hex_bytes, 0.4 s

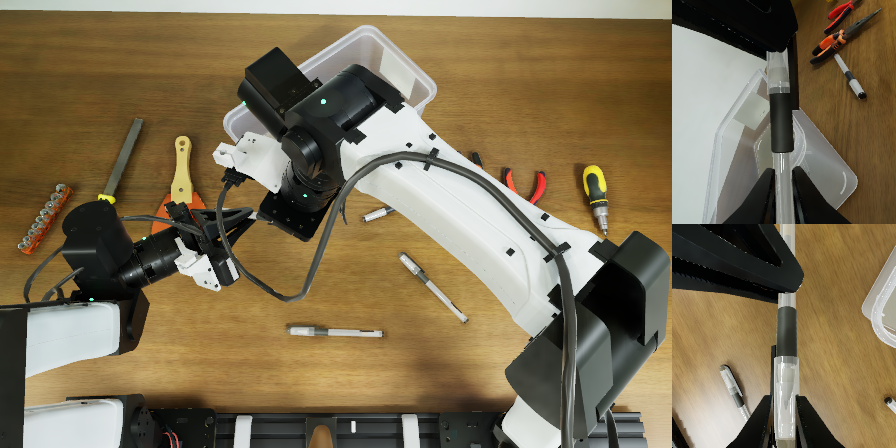R -51 567 223, -29 96 -3, 42 15 90, 13. L -115 608 240, 85 16 50, 22 76 -61, 9. Camera 747, 1 93 36, 100 -1 0

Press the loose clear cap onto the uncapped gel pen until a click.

84E7E483E8278237EAFFF88B8178177C18B3828FFF
